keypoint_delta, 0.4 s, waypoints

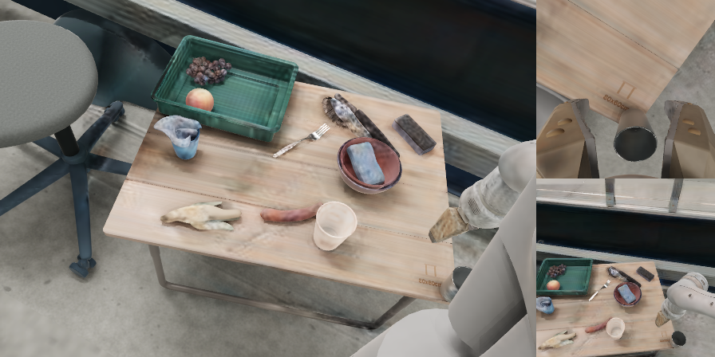R 463 724 393, -2 100 7, 93 0 37, 89. Camera 859, 10 82 56, 99 -12 0

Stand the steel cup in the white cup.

R539507436501501485510501487
